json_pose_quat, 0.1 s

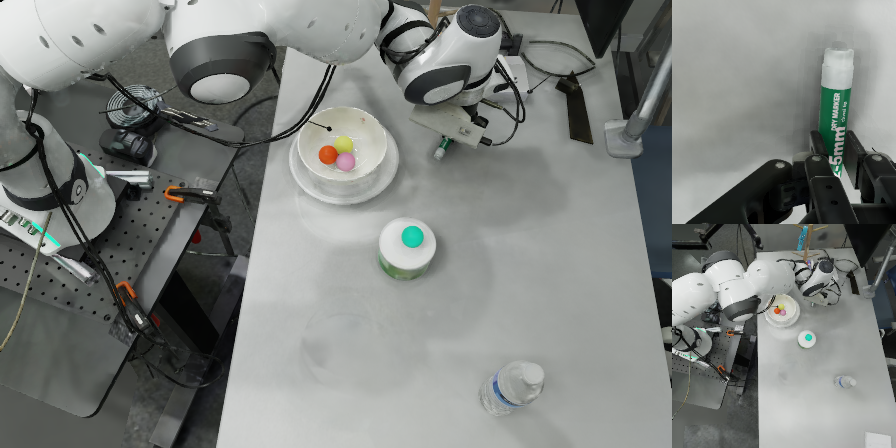R 593 456 19, 2 12 -99, -99 17 0, 17. Camera 604 -292 985, -15 43 -89, 94 34 0
{"arm": {"position": [0.593, 0.456, 0.019], "rotation": [0.047, -0.644, 0.763, 0.037], "gripper": 0.017}}

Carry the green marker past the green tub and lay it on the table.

{"arm": {"position": [0.591, 0.449, 0.040], "rotation": [0.047, -0.644, 0.762, 0.037], "gripper": 0.000}}
